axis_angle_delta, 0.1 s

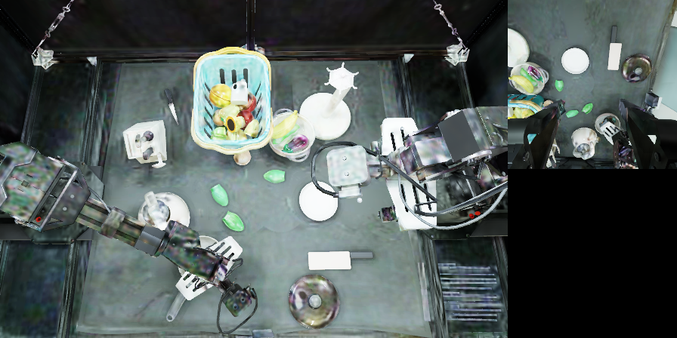R -62 -201 353, 0 9 -100, -100 -4 0, 61. L -154 103 33, 5 10 -99, 68 -74 -4, 33. Camera -205 2 910, 31 -1 -95, -1 -100 1

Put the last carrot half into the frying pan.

left position: 0.0 0.0 0.0; rotation: 0.06 0.10 0.99 0.1; gripper: 4.6
